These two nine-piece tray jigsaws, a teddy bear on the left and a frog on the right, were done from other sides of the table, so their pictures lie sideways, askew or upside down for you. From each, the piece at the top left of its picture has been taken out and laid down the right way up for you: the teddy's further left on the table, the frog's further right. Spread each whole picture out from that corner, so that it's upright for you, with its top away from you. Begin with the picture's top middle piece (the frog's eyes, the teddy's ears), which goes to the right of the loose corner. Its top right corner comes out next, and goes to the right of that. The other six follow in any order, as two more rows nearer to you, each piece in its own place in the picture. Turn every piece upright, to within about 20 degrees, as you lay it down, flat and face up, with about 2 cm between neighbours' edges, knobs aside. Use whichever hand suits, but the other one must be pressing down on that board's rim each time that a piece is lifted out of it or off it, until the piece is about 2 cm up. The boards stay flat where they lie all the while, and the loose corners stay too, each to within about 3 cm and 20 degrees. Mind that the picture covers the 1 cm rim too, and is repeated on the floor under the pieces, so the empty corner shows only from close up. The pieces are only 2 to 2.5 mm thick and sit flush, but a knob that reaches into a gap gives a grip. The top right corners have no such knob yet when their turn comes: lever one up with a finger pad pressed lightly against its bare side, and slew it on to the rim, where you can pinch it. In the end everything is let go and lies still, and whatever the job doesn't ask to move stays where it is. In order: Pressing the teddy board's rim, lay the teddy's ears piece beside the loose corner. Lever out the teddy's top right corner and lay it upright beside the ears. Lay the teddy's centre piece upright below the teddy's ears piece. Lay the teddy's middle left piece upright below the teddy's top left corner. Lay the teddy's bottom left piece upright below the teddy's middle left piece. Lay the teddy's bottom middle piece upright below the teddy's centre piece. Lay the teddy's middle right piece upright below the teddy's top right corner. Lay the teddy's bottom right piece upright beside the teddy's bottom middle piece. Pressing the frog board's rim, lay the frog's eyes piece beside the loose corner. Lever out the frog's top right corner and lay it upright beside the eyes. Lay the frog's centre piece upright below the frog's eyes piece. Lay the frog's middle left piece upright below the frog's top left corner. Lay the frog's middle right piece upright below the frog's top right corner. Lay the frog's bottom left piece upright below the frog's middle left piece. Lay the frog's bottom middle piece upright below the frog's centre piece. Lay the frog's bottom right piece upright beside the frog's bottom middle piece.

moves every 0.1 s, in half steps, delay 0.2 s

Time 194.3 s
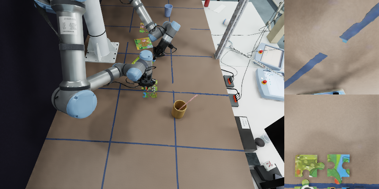C554 R509741441499600500400499506021 L527746522449576460561500421000

R500494504 L498508506
R500496502 L498508506
L498508506
L498508506
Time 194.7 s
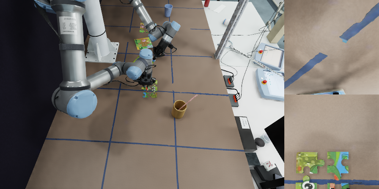C554 R509739442499600500400499506021 L527746522449576460561500421000

L498508506
L498508506
L498508506
L498508506
R501502508500496500500 L498508506
R502508530500484500500 L498508506
R504516564500468500500 L498508506
R503526606500448500500 L498508506
R500532646500430500500 L498508506
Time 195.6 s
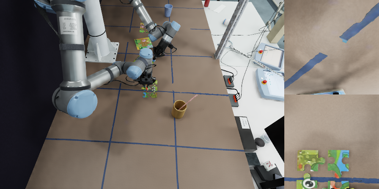C554 R509739444500600500400500504021 L527746522449576460561500421000

R494534681500414500500 L498508506
R486534709498402500500 L498508506
R477530728498394500500 L498508506
R467524735500392500500 L498508506
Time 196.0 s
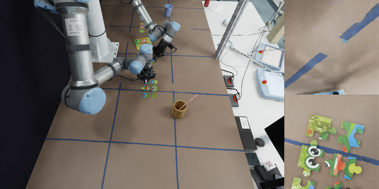C554 R510742459500600500402500478021 L527746522449576460561500421000

R459518727500396500500 L498508506
R456510709500406500500 L498508506
R456506677500420500500 L498508506
R465502635500440500500 L498508506
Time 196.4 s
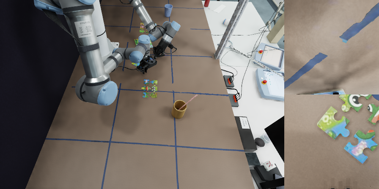C554 R507745487500600500421500438021 L527746522449576460561500421000

R474502588500462500500 L498508506
R483502551500478500500 L498508506
R490502527500488500500 L498508506
R495502512 L498508506
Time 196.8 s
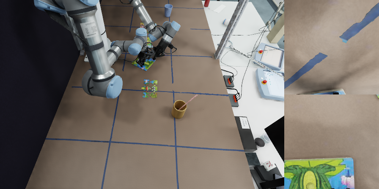C554 R502745504500600500441500419021 L527746522449576460561500421000

R496502506 L498508506
L498508506
L498508506
L498508506
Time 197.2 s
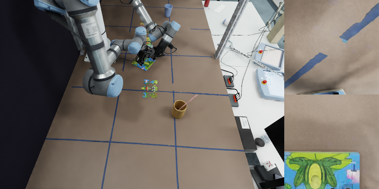C554 R501746506500600500444500417021 L527746522449576460561500421000

L498508506
L498508506
L498508506
R502506498 L498508506
R504512496500502500500 L498508506
R504512496 L498508506
R504512498 L498508506
R502508498 L498508506
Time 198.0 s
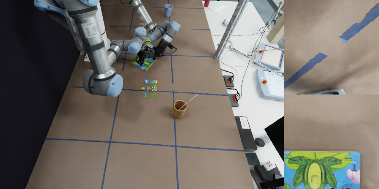C554 R501746507500600500444500417021 L527746522449576460561500421000

R502506500 L498508506
L498508506
L498508506
R500500500500500500479 L498508506
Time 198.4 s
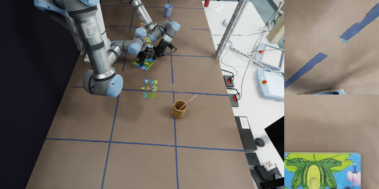C554 R501748506500600500444500417021 L527746522449576460561500421000

R498500502500500500479 L498508506
R498500502500500500479 L498508506
L498508506
R498500500500500500486 L498508506
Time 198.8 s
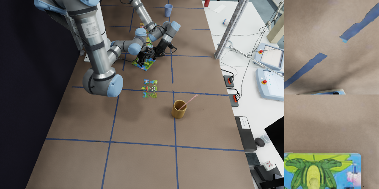C554 R501748506500600500444500417018 L527746522449576460561500421000

R498500500500500500488 L498508506
R500494500500500500488 L498508506
R500490500500500500488 L498508506
R500464500 L498508506
R500438500 L498508506
R500442498500540500490 L498508506
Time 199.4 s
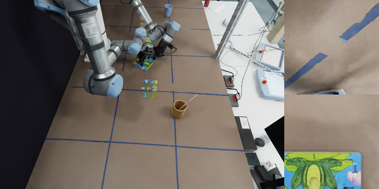C554 R501747507500600500444500417012 L527746522449576460561500421000

R502454498500580500490 L498508506
R502472498500618500490 L498508506
R502484498500644500490 L498508506
R502492498500656500490 L498508506
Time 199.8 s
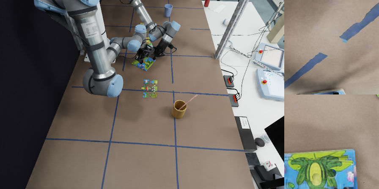C554 R501741507500600500433499426012 L527746522449576460561500421000

R504494500500662500490 L498508506
R504496500500666500490 L498508506
R504496500500666500490 L498508506
R504498500500668498490 L498508506
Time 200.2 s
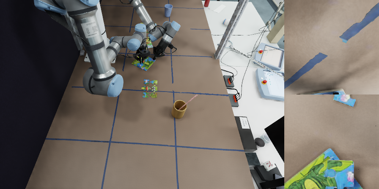C554 R501740506499600500402499479012 L527746522449576460561500421000

R502498498500668498490 L498508506
R502500498500628498490 L498508506
R502500498500586500490 L498508506
R502500500500548500490 L498508506
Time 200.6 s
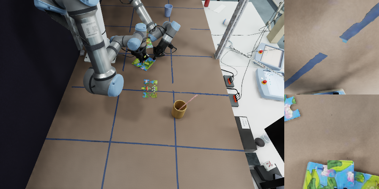C554 R501740506500600500412500547012 L527746522449576460561500421000

R502500500500524500490 L498508506
R502500498500512500490 L498508506
L498508506
L498508506
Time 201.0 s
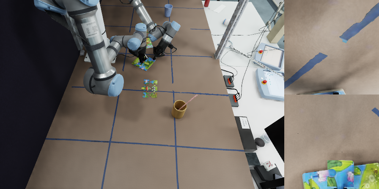C554 R501740506500600500428500569012 L527746522449576460561500421000

L498508506
L498508506
R501502492500502500490 L498508506
R504506474500512500490 L498508506
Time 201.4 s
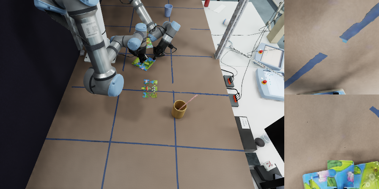C554 R501740506500600500430500571012 L527746522449576460561500421000

R507512447500528500490 L498508506
R510518415500546500490 L498508506
R513522387500564500490 L498508506
R513524361500578500490 L498508506
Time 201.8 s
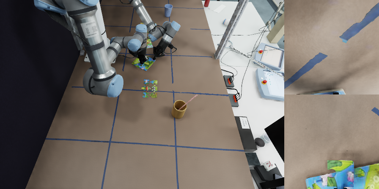C554 R502741503500600500433500575012 L527746522449576460561500421000

R510524343502588500490 L498508506
R507520335502594500490 L498508506
R503516337502592500490 L498508506
R500510350500586500490 L498508506
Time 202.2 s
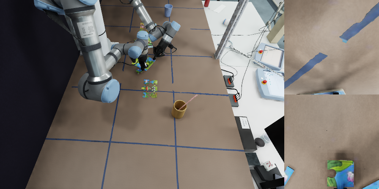C554 R504744487500600500459500591012 L527746522449576460561500421000

R496506372500574500490 L498508506
R496502404500556500490 L498508506
R496500438500536500490 L498508506
R498500466500520500490 L498508506
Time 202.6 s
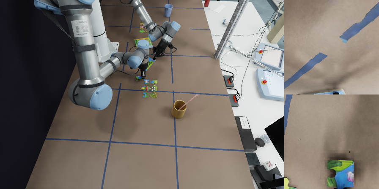C554 R504746469500600500494500600012 L527746522449576460561500421000

R499498484500510500490 L498508506
R500498494 L498508506
L498508506
L498508506
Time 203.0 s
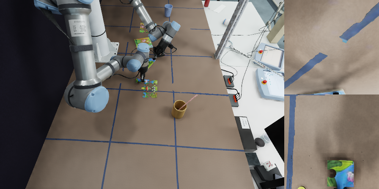C554 R503746463500600500506500600012 L527746522449576460561500421000

L498508506
L498508506
L498508506
L498508506
L498508506
R500504500 L498508506
R500508500 L498508506
R500510500 L498508506
R498510500 L498508506
R498510500500500500514 L498508506
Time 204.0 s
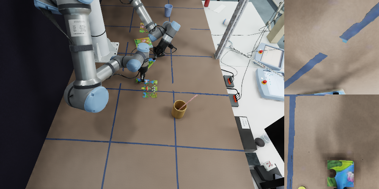C554 R504746463500600500506500600012 L527746522449576460561500421000

R498508500500500500509 L498508506
R500504500500500500509 L498508506
R500500498500500500509 L498508506
R500482498500500500508 L498508506
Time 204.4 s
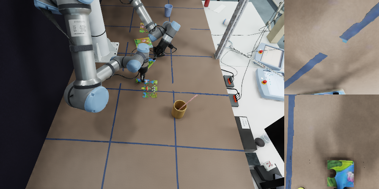C554 R503747463500600500506500600012 L527746522449576460561500421000

R500464498 L498508506
R500464498500458500500 L498508506
R500470498500414500500 L498508506
R500482498500374500500 L498508506
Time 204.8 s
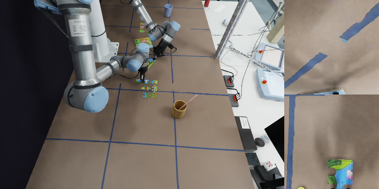C554 R503745463500600500506500600021 L527746522449576460561500421000

R500490498500348500500 L498508506
R500494498500334500500 L498508506
R500498498500328500500 L498508506
R500498498500324500500 L498508506
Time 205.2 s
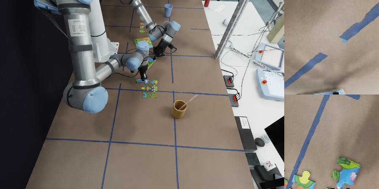C554 R503742463500600500462499592021 L527746522449576460561500421000

R500500500500322500500 L498508506
R500500500500320500500 L498508506
R500500500500318498500 L498508506
R498500500500316498500 L498508506
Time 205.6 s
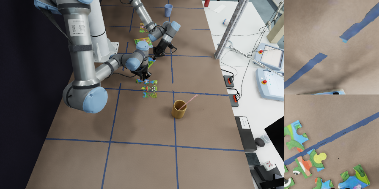C554 R504742463499600500411499545021 L527746522449576460561500421000

R498500500500314498500 L498508506
R498500500500312500500 L498508506
R500500500500310500500 L498508506
R500500500500308500500 L498508506
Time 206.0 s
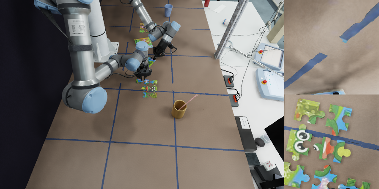C554 R504742463500600500403500476021 L527746522449576460561500421000

R500500498500306500500 L498508506
R502502496500304500500 L498508506
R500502496500302500500 L498508506
R500502498500342500500 L498508506
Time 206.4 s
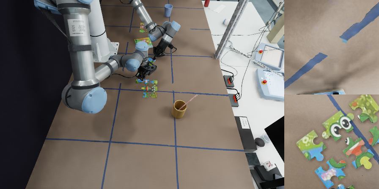C554 R503742463500600500442500419021 L527746522449576460561500421000

R500502498500382500500 L498508506
R502500498500422500500 L498508506
R502500498500456500500 L498508506
R502500498500478500500 L498508506
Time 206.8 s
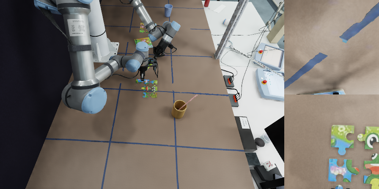C554 R503742463500600500502500400021 L527746522449576460561500421000

R502500498500490500500 L498508506
L498508506
L498508506
L498508506
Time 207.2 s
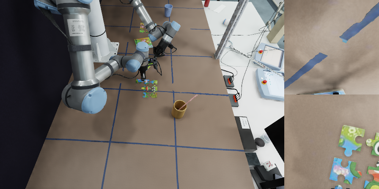C554 R503742463500600500516500401021 L527746522449576460561500421000

L498508506
L498508506
R500502506500498500500 L498508506
R506506524500488500500 L498508506
R511510547500472500500 L498508506
R515516577500454500500 L498508506
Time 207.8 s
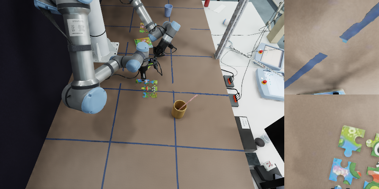C554 R503742463500600500517500401021 L527746522449576460561500421000

R519520605498438500500 L498508506
R523520629498424500500 L498508506
R524520647498416500500 L498508506
R522516657500410500500 L498508506
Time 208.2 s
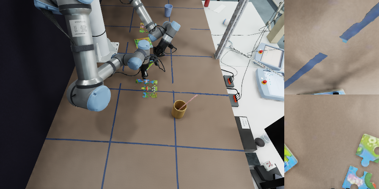C554 R505744471500600500533500405021 L527746522449576460561500421000

R518510657500412500500 L498508506
R514506647500418500500 L498508506
R510502628500430500500 L498508506
R506500598500446500500 L498508506
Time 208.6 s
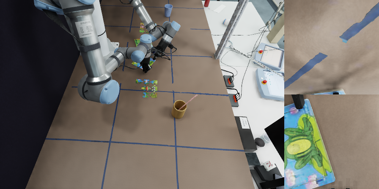C554 R508746489500600500564500423021 L527746522449576460561500421000

R502500564500464500500 L498508506
R501500538500480500500 L498508506
R497500520500490500500 L498508506
R497500510 L498508506
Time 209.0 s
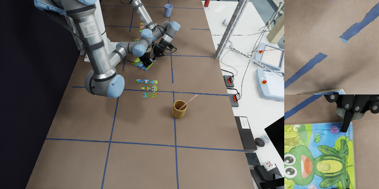C554 R509746501500600500580500440021 L527746522449576460561500421000

R496500504 L498508506
R498502502 L498508506
L498508506
L498508506
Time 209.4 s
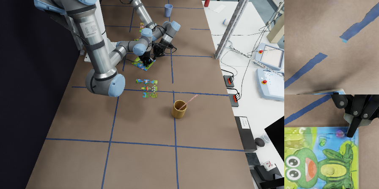C554 R509746503500600500582500443021 L527746522449576460561500421000

L498508506
L498508506
L498508506
R500504502 L498508506
R500510504 L498508506
R500512504 L498508506
R502512504 L498508506
R502508502 L498508506
R502506502 L498508506
L498508506
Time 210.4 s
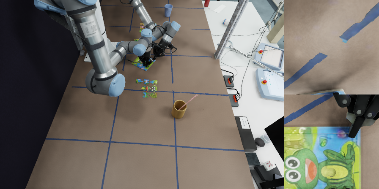C554 R509747503500600500582500443021 L527746522449576460561500421000

L498508506
R500500500500498500479 L498508506
R498500498500498500479 L498508506
R498500498500498500479 L498508506
